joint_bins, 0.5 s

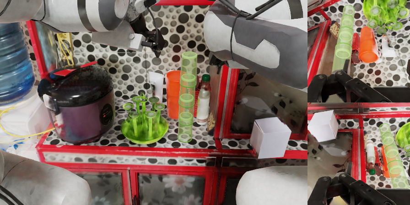R joints 3 -62 10 -160 5 127 8, 354 -177 407, 49 0 -87, 2 100 2, 87. L joints -16 -33 -4 -145 -9 143 9, 467 68 412, 47 -22 -85, 42 91 0, 87. Camera -308 -6 738, 84 6 -54, 5 -100 -2

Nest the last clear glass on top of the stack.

128 128 128 128 128 128 128 254 131 128 125 128 125 128 130 254
